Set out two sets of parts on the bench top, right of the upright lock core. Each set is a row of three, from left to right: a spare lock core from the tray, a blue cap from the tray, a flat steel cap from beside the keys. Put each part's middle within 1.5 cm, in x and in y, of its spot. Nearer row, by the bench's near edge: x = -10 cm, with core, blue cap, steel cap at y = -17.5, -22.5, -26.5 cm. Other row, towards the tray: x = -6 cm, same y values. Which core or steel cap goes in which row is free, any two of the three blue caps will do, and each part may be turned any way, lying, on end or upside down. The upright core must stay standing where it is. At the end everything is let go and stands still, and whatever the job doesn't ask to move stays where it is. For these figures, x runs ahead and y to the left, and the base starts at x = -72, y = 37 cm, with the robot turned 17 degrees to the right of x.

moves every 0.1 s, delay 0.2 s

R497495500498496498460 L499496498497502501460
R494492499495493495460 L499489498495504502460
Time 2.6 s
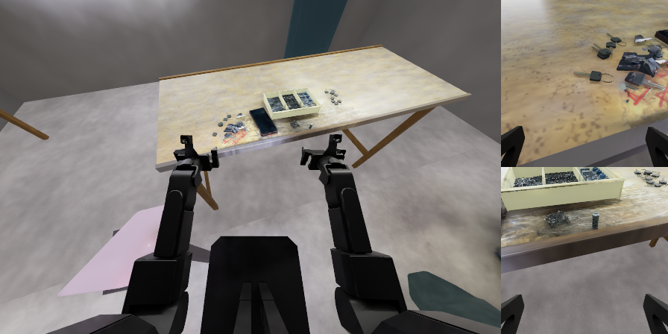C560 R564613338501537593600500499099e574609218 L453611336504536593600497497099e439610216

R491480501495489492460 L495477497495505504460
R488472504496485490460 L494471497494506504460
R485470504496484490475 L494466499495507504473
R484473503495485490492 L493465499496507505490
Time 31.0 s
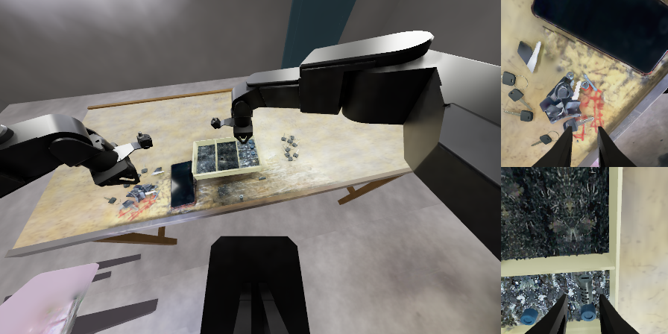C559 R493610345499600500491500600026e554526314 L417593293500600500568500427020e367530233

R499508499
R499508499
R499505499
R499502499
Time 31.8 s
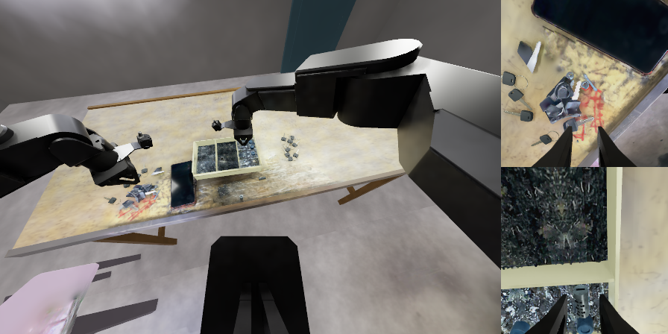C559 R493613345500600500492500600026e552528314 L417593293500600500568500427020e367530233

R500499498500499501492
hold
hold
hold
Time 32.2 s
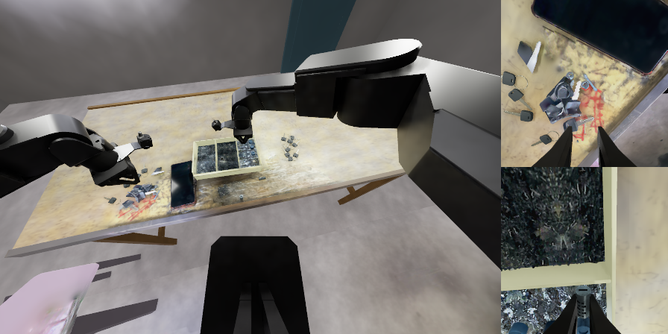C559 R492613345499600501492499600010e552528314 L417593293500600500568500427020e367530233

hold
hold
R501499501
R501499501
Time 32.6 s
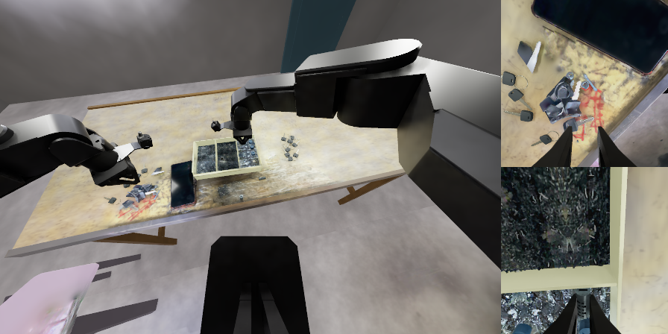C559 R492613345499600500491499600010e552528314 L417593293500600500568500427020e367530233

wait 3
R501497501
R500494501
R500485501
R499476501
R503468487500499501500
R508465473500498501500
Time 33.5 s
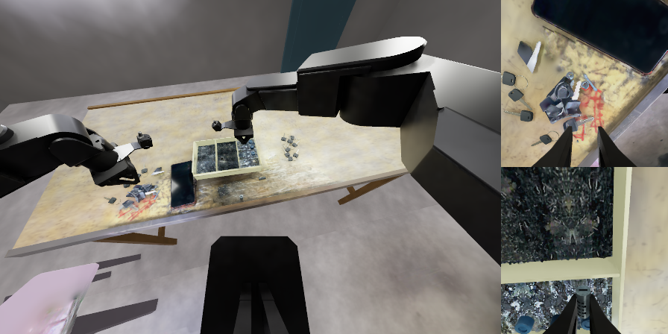C559 R493611344500600500491500600010e554526314 L417593293500600500568500427020e367530233

R511479461499495502500
R509491459499494502500
R509498458498494501500
R505499471499495500500
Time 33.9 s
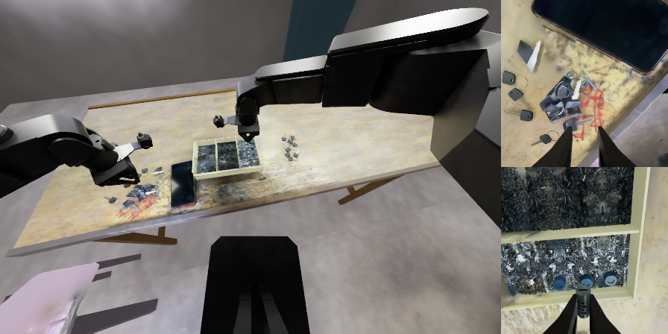C559 R498602338500600502491498600010e564520314 L417593293500600500568500427020e367530233

R507500473499496500500
R510501469500497500500
R515502462499496499500
R510503471498496499500
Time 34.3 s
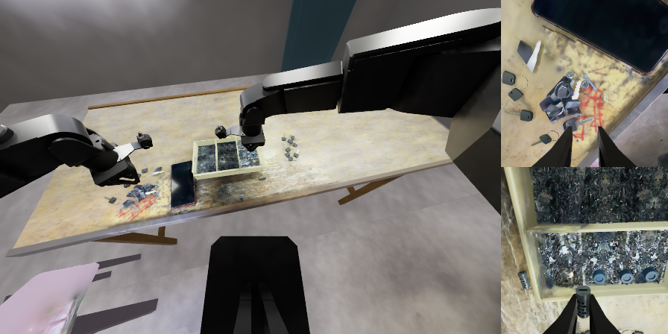C559 R501601326499600501486499599010e571520313 L417593293500600500568500427020e367530233

R508504470499496500500
R511503467500497500500
R517504458497495499500e513498497
R511504470498496499500e504495499
